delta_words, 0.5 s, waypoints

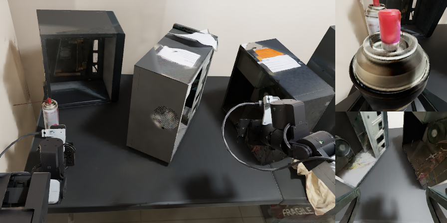R 345 570 581, -10 58 81, 99 0 11, 98. L -242 754 597, -21 35 91, 98 1 22, 51. Camera 862, 10 68 73, 99 -15 0

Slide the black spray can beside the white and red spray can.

R right 0 L left 48 up 19 away 13 tipaway 6 ccw 4 tipleft 1 close 10
